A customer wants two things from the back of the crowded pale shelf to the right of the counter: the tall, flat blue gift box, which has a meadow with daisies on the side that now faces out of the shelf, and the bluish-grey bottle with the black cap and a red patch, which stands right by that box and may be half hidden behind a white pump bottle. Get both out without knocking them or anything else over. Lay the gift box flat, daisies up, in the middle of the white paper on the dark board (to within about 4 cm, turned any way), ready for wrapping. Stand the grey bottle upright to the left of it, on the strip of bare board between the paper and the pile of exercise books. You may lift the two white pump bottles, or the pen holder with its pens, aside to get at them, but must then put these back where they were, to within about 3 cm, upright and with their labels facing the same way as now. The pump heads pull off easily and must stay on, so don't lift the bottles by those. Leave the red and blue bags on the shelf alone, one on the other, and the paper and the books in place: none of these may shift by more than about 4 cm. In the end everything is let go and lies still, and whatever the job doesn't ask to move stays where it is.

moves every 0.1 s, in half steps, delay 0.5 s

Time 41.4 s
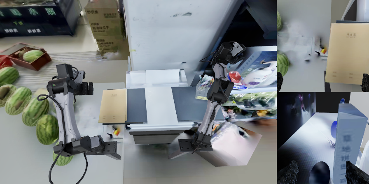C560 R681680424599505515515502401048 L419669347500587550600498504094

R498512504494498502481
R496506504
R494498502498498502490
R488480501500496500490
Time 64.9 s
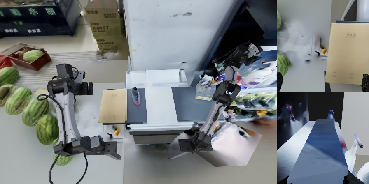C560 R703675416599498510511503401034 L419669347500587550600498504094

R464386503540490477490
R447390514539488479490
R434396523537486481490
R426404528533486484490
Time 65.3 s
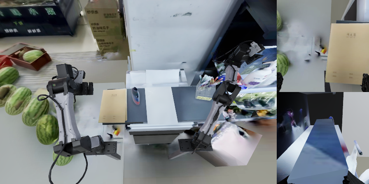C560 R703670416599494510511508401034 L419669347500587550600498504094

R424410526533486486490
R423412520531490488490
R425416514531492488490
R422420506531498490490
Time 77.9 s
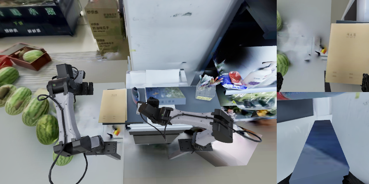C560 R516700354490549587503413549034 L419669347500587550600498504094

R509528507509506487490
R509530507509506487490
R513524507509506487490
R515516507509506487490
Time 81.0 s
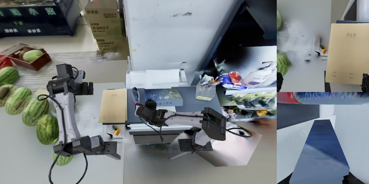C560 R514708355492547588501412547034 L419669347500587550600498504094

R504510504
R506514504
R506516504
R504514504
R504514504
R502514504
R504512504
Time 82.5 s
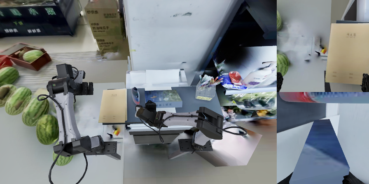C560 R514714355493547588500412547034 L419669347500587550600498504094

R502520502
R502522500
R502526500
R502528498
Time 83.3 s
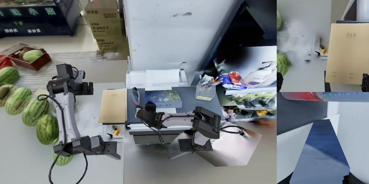C560 R515717356494544590499410544034 L419669347500587550600498504094

R502548494490498501490
R500500500500500500490
R500500500
hold
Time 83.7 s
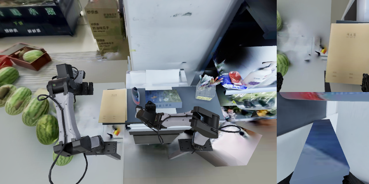C560 R515718356495542591500409542034 L419669347500587550600498504094

hold
R500502500498500500540
R500502500498500500540
R500502498498500500540
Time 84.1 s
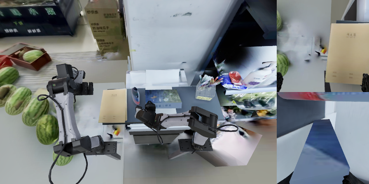C560 R515718357496539592500408539034 L419669347500587550600498504094

R500502498498500500523
R498502498498498502518
R498504498496498502508
R498504498
R498504498
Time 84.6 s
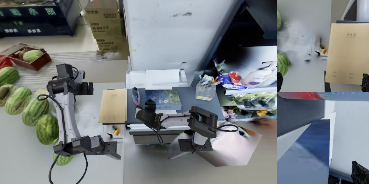C560 R515718357496539592500408539073 L419669347500587550600498504094

R498504498
R498508498492498503500
R498510500488498503500
R498520502476498502500
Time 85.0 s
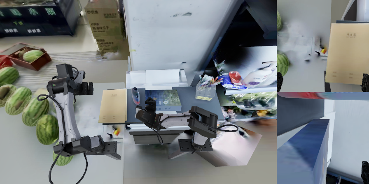C560 R515718357497539592500408539094 L419669347500587550600498504094

R496528502464498503500
R494534502454500503500
R496538500448500504500
R497542484452502504500
R500546468456502501500
R500542450468504500500
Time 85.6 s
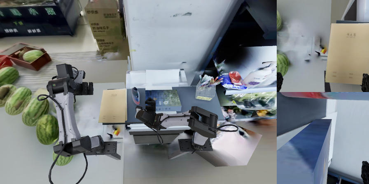C560 R515719357496542591498409542094 L419669347500587550600498504094

R502534440476508500500
R499522434484508501500
R499514434490510503500
R502494448497512508495
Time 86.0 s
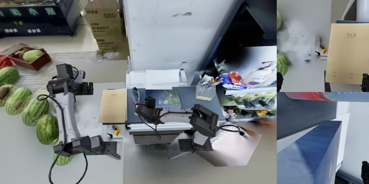C560 R515721358497556583500417556094 L419669347500587550600498504094

R505476460501514512495
R508452473501512518488
R507428481504510526491
R503406488505508534485
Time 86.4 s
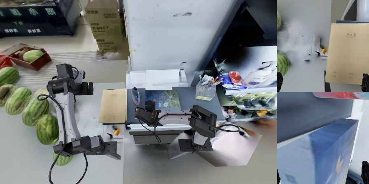C560 R515725350499562578500422562094 L419669347500587550600498504094

R503398492505504536489
R503414492502504530488
R505430492500502526494
R505458492497502516500
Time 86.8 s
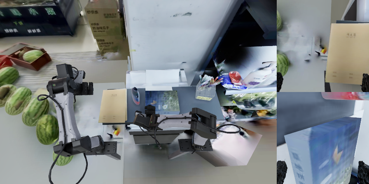C560 R515723344498561579505421561083 L419669347500587550600498504094

R503474492497502510500
R503486492494502506500
R503490492494500504500
R501490492494500504500
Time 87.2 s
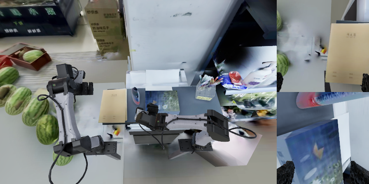C560 R514709344490556582519420557066 L419669347500587550600498504094

R501490492494500504500
R501488492494500506500
R501488492494500506500
R501490492494500504500
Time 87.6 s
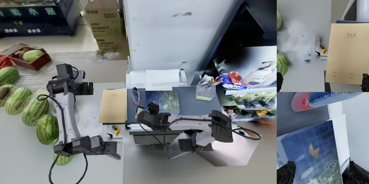C560 R515706344488555583522420556065 L419669347500587550600498504094

R501490492494500504500
R501490492494500504500
R501488492494500506500
R501488492494500506500
R500488494494500506500
R498490494494500506500
R498492494494500506500
R498492494494500506500
R498492494494500506500
R498492494494500506500
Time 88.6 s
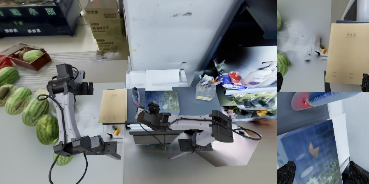C560 R515706344488555583522420556065 L419669347500587550600498504094

R498492494494500506500
R498492494496500506500
R498492494496500506500
R496494494496500504500
R496498494
R496498494
R498502496
R498502496
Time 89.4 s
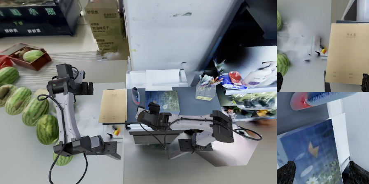C560 R515705344488555583523420556065 L419669347500587550600498504094

R496502496
R496502496
R496502496
R496502496
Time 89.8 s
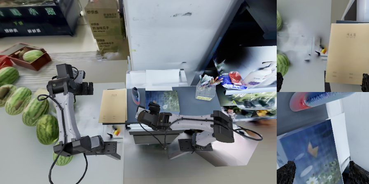C560 R515705343488555583524421556065 L419669347500587550600498504094

R496502496
R496502496
R498502496
R498504496
R498502496
hold
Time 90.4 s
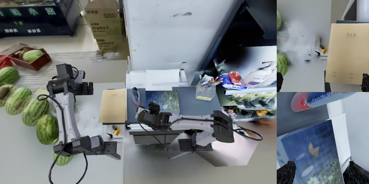C560 R515705343488555582525421557065 L419669347500587550600498504094

done
